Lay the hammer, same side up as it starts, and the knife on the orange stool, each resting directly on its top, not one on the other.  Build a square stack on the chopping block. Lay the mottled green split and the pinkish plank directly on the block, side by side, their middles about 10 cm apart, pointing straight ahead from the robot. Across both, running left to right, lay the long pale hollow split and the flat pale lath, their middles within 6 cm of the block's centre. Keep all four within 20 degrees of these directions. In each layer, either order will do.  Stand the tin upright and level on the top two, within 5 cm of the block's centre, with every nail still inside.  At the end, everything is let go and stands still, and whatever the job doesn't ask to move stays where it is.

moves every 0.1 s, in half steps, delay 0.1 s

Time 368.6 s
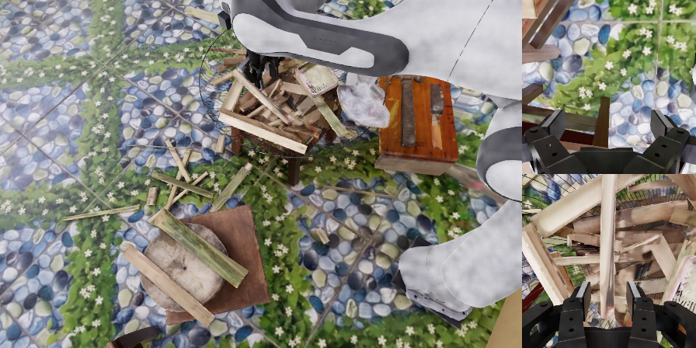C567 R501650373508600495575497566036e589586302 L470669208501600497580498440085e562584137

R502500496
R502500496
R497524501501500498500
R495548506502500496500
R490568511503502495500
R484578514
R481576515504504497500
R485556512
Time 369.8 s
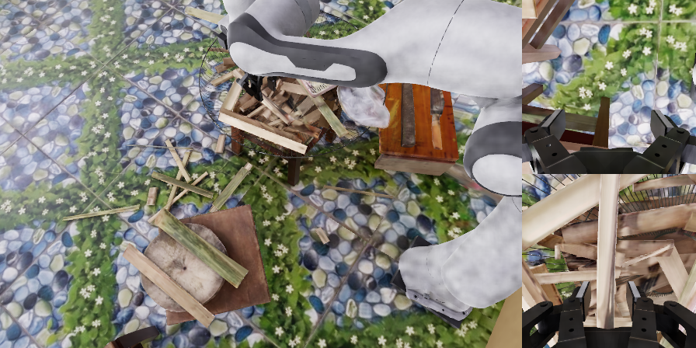C567 R501664375513599495574494567036e587588304 L470669208501600497580498440085e562584137

R491532504504506502500
R491532504504506502500
R491530504503506504500
R491530504
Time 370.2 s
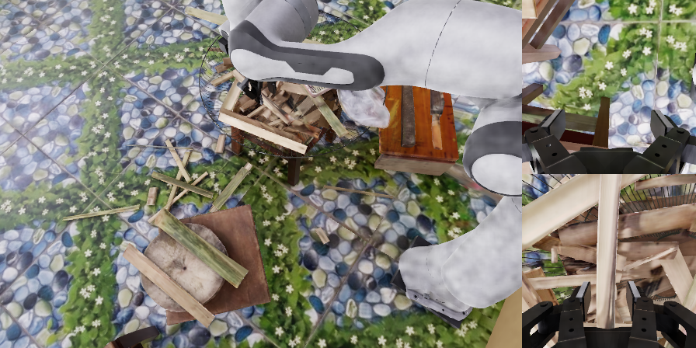C567 R501667375513599496574494567036e587588305 L470669208501600497580498440085e562584137

R493524505
R493518505
R491514504
R491510504
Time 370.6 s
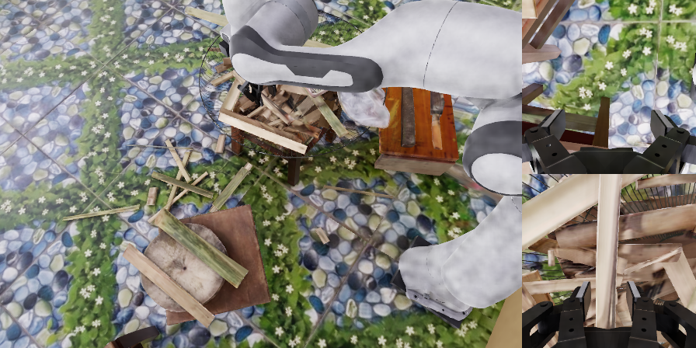C567 R501669375513599496574494567036e587589305 L470669208501600497580498440085e562584137

R491510504
R491510504
R492510503
R495508502
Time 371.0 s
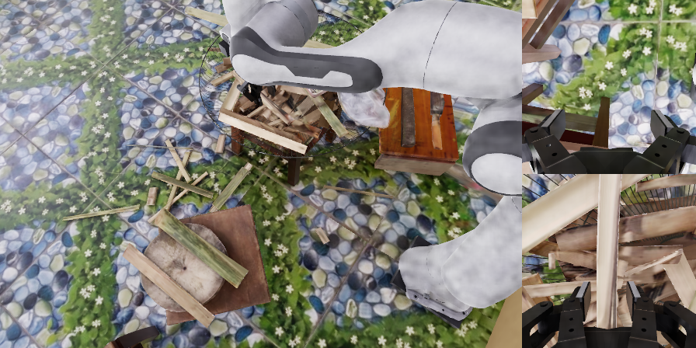C567 R500669375512599496575494566036e587589305 L470669208501600497580498440085e562584137

R497504501
hold
hold
hold
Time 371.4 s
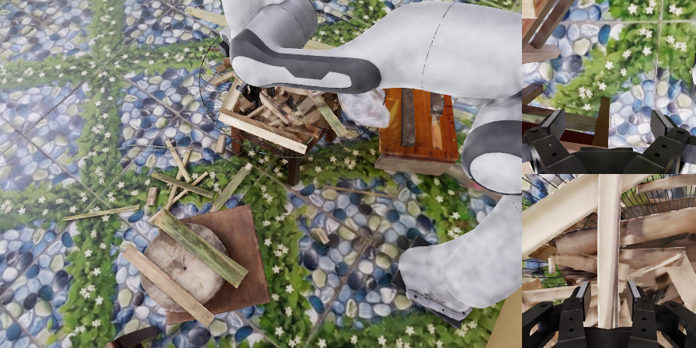C567 R500670375511599496575494565036e587589305 L470669208501600497580498440085e562584137

hold
R500498500500498500464
R500498500500500500464
R500498500500500500467
R500498500500500500476
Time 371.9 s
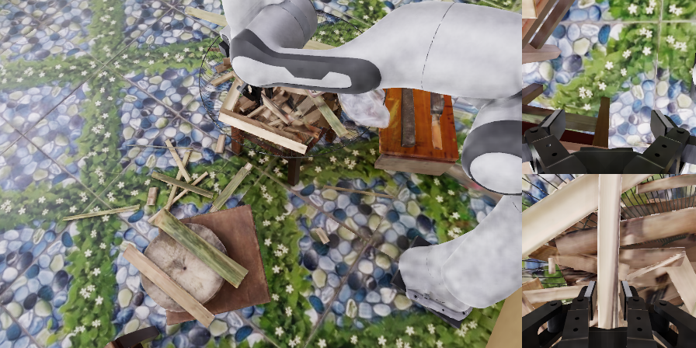C567 R500670375511599496575494565024e587589305 L470669208501600497580498440085e562584137

R500498500500500500481
R500496500500500500481
R500494500500500500481
R500492500
R501484503
R501476503
R498458499
R498444495499504497490
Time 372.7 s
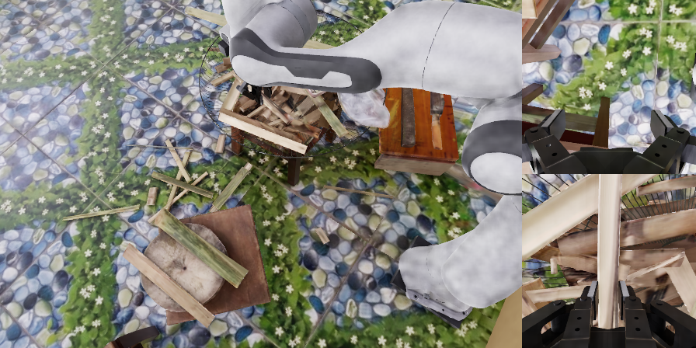C567 R499669375510599497575494565019e587589305 L470669208501600497580498440085e562584137

R495426484497512496490
R489414477497518496490
R482414469499524497490
R475416460498526499490
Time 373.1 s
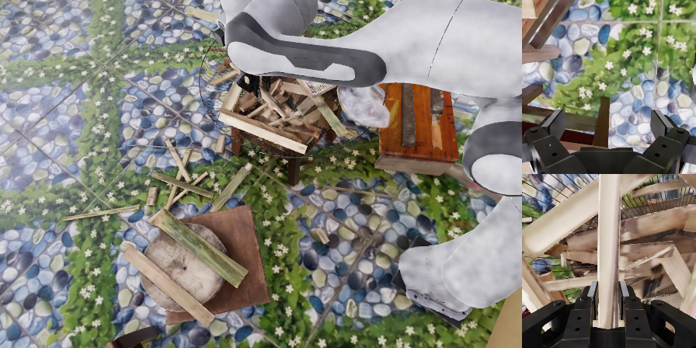C567 R498662375511599497578494562019e587589305 L470669208501600497580498440085e562584137

R481442466496518498490
R489464474496512500490
R496484482494506499490
R500492487494504499490
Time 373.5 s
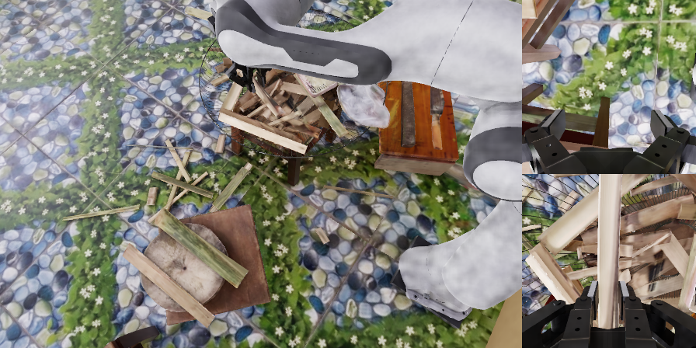C567 R495652372510599498584493554019e586588303 L470669208501600497580498440085e562584137

R502494487494502499490
R501494489494502499490
R498494490494502499490
R496494494
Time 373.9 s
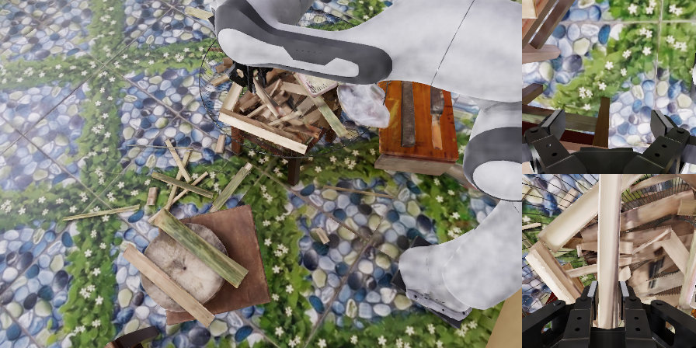C567 R495652371511599496584493553019e586588303 L470669208501600497580498440085e562584137

R495498497
R496502500
R496504503
R496504503
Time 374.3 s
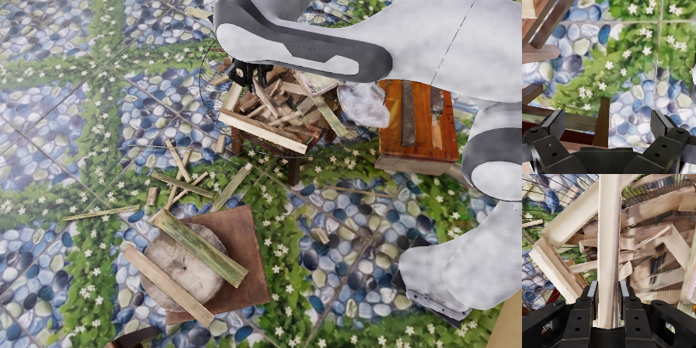C567 R495651370511599495585494553019e585589303 L470669208501600497580498440085e562584137

R499502502
hold
hold
hold
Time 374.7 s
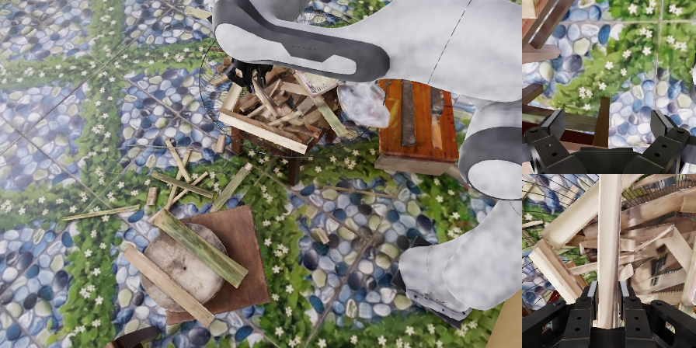C567 R495652370511599494585494553019e585589304 L470669208501600497580498440085e562584137

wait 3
R494500477502508501490
R486500452501514503490
R478500428503522504490
R477502412504526505490
R479502404507528504490
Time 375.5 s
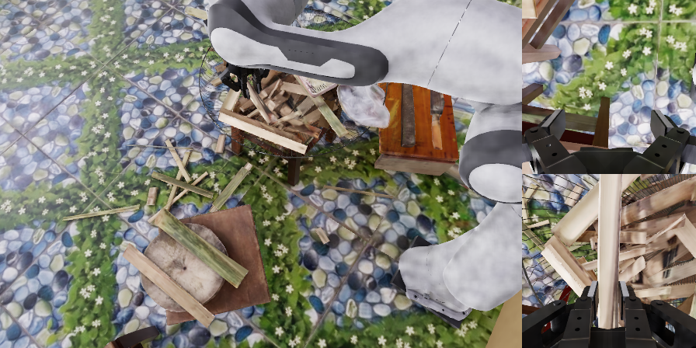C567 R491651365510599492588495546019e585589302 L470669208501600497580498440085e562584137

R484502404507530504490
R485502405506530505490
R486504408508530506490
R487506410508530506490
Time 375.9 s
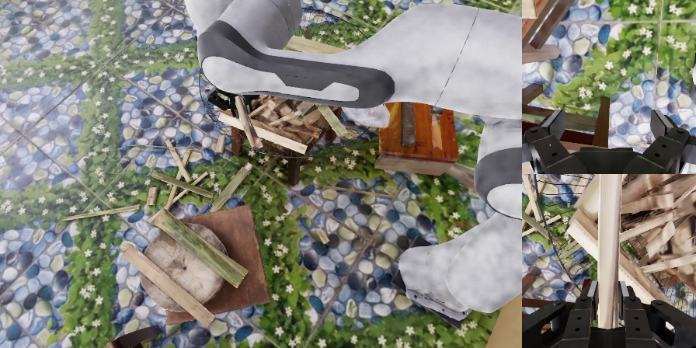C567 R486651350508599492594495533019e585586297 L470669208501600497580498440085e562584137

R487508410508530506490
R487508410508530506490
R487508410508532506490
R486508412506532505490
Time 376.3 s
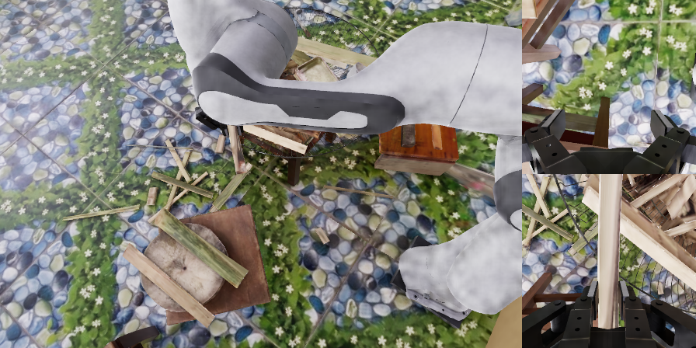C567 R481651337505600493598496518019e587584292 L470669208501600497580498440085e562584137

R486508412506532505490
R486508412508530506490
R485508414508530506490
R486508412508530506490
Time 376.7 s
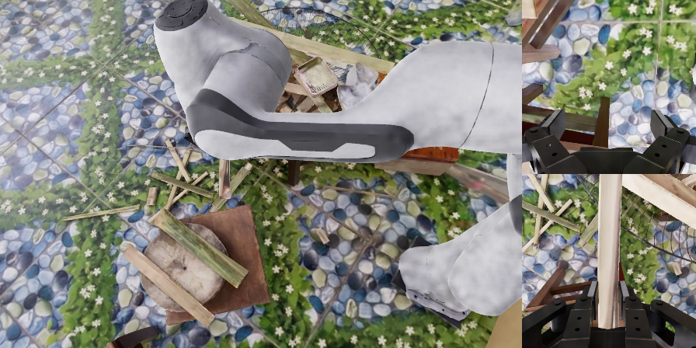C567 R477651324503600494600497502019e588582287 L470669208501600497580498440085e562584137

R486508412508532506490
R485510414507532508490
R484510416507532508490
R484514416507532508490
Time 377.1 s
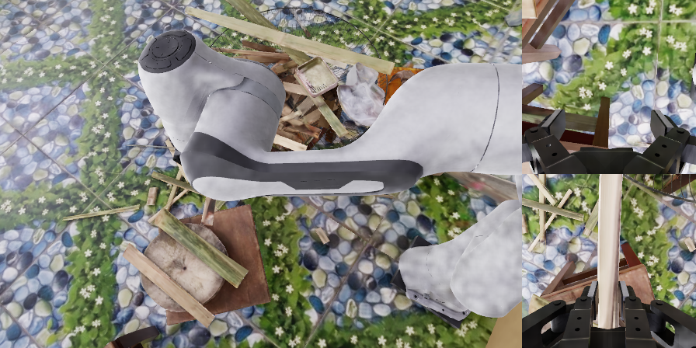C567 R473651310501600495599499487019e589581283 L470669208501600497580498440085e562584137

R484514416505532507490
R484518416508532506490
R484518418508530506490
R483522419509526505490
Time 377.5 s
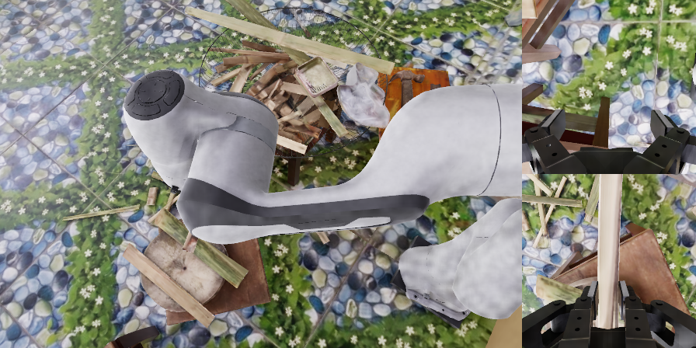C567 R469652296498600496596501471019e588581280 L470669208501600497580498440085e562584137

R481524423511524505490
R478528428512522504490
R475532431512520504490
R470538431512520504490
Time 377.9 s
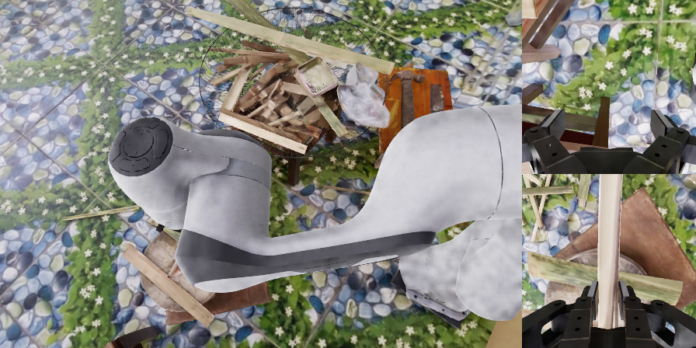C567 R466653282497600497591501458019e587581278 L470669208501600497580498440085e562584137

R466540429511520505490
R465540428509522505490
R464538430509520505490
R470528453509514505490
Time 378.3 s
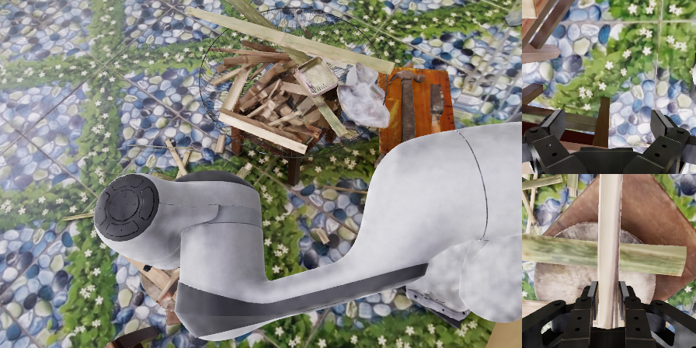C567 R463658270497600500585502448019e584582277 L470669208501600497580498440085e562584137

R469532464508510506490
R471536474506510505490
R473540477506508505490
R477534484506506505490
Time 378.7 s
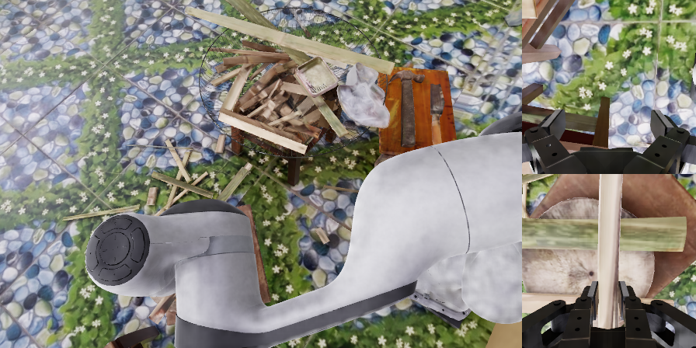C567 R461662263497600502581503442019e581584276 L470669208501600497580498440085e562584137

R480534490506502505490
R483530498506500505490
R486530502506498505490
R489528504506498505490
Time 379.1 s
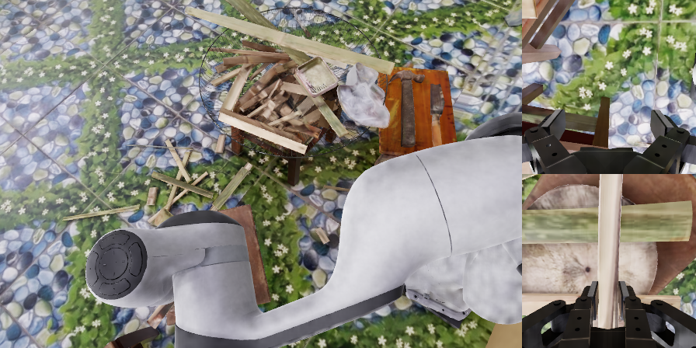C567 R459666261497600502580503440019e579585277 L470669208501600497580498440085e562584137

R491530504506496505490
R494530504506496505490
R494530504506496505490
R496526503506496505490
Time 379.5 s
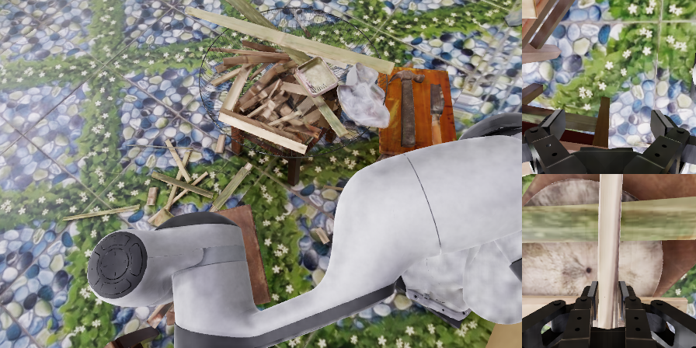C567 R458668261497600502580503440019e577586277 L470669208501600497580498440085e562584137

R496520503506498505490
R498516504506498505490
R497512505506498505517
R497512505506496505517
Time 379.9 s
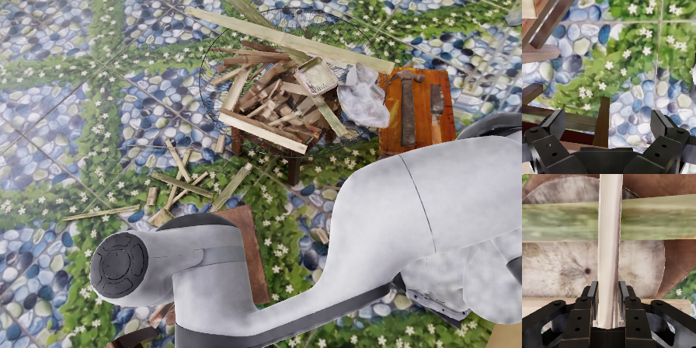C567 R458670260497600501580503439019e577586278 L470669208501600497580498440085e562584137

R497512505506496505517
R501510503507496504509
R504508502
R504502502
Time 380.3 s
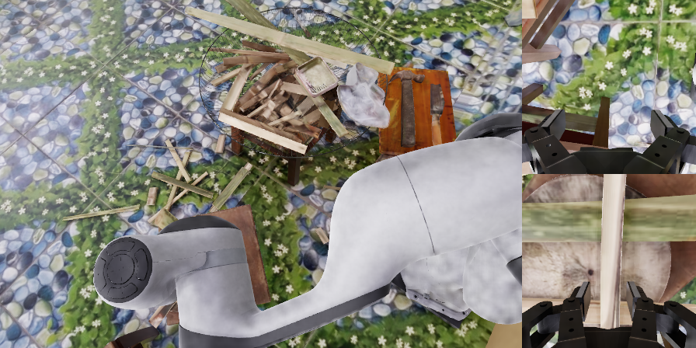C567 R457671261496600504580506441036e577586278 L470669208501600497580498440085e562584137

hold
R503496504
R503494504
R503496504
R503496504
R503496504
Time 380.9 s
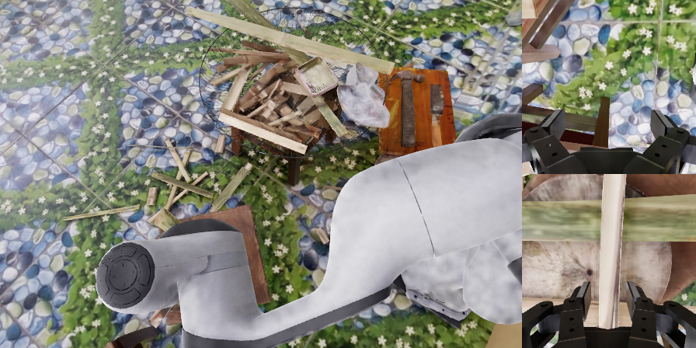C567 R457672261495600504581507441036e577586277 L470669208501600497580498440085e562584137

R504498502
hold
hold
hold
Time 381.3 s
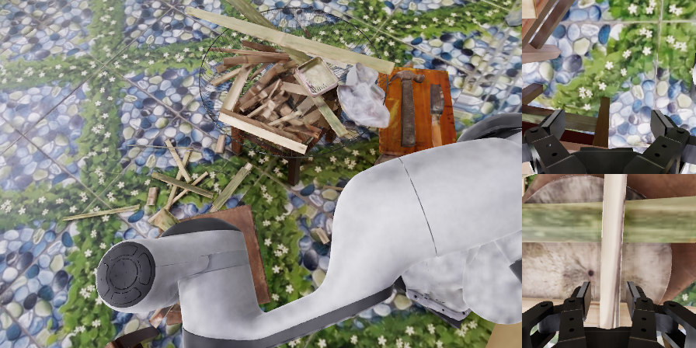C567 R458671261495600505581507441036e577586277 L470669208501600497580498440085e562584137

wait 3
R500474500
R501450503
R511430519499488497500
R519420534498476495500
R527422552496460491500
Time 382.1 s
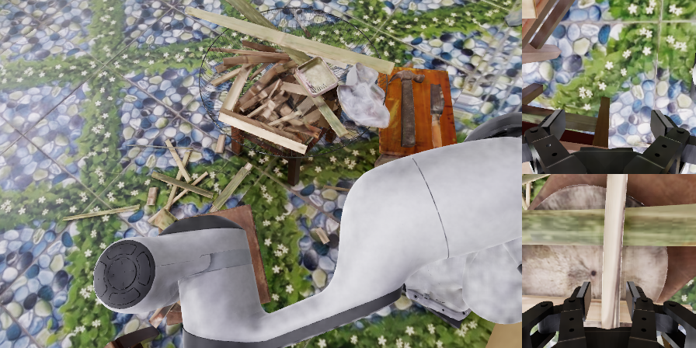C567 R459666263494600507582508443036e579584277 L470669208501600497580498440085e562584137

R533428564495452488500
R536440570493448487500
R538450571493448487500
R528466546492460489500
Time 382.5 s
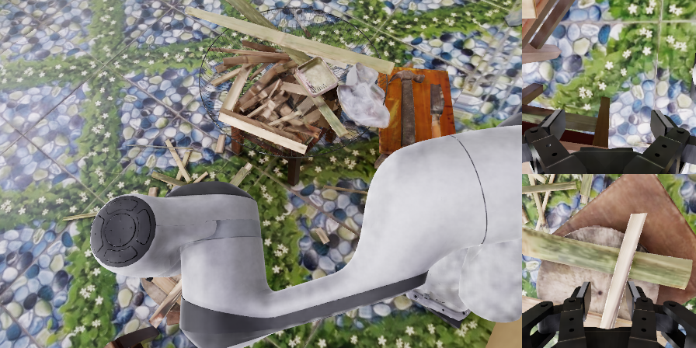C567 R463657274497600508592506461036e585582277 L470669208501600497580498440085e562584137

R527474543494460490500
R529478544492454489500
R535480554492448489500
R541482566492446489500
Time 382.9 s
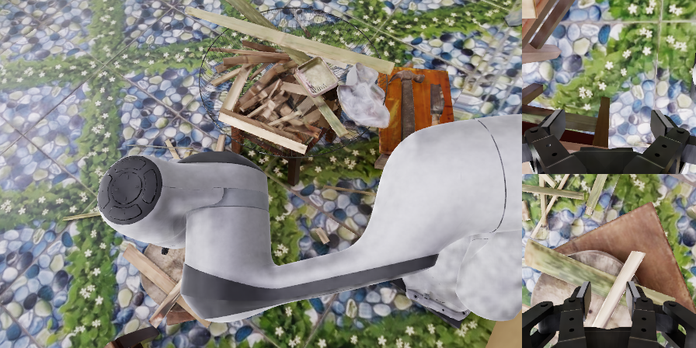C567 R468653283500600508598501481036e587581277 L470669208501600497580498440085e562584137

R544484572492446489500
R548488574494448490500
R549490572494448490500
R548492569494448490500
